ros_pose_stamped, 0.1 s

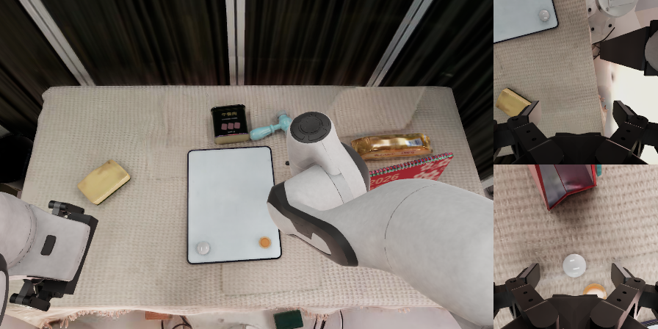R 561 -95 20, 0 -20 -98, -100 2 -1, 85. L 293 317 279, 0 0 -100, -100 1 0, 85. Camera 260 47 847, 39 4 -92, 15 -99 3
right_pose: {position: {x: 0.5614, y: -0.0946, z: 0.0199}, orientation: {x: 0.696, y: -0.711, z: 0.074, w: 0.070}}
right_gripper: {position: 0.0848}
left_pose: {position: {x: 0.2928, y: 0.3171, z: 0.2795}, orientation: {x: -0.703, y: 0.711, z: 0.003, w: 0.000}}
left_gripper: {position: 0.0849}

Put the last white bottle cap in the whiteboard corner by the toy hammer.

right_pose: {position: {x: 0.5614, y: -0.0954, z: 0.0187}, orientation: {x: 0.701, y: -0.706, z: 0.070, w: 0.070}}
left_pose: {position: {x: 0.2928, y: 0.3172, z: 0.2795}, orientation: {x: -0.704, y: 0.710, z: 0.003, w: 0.000}}
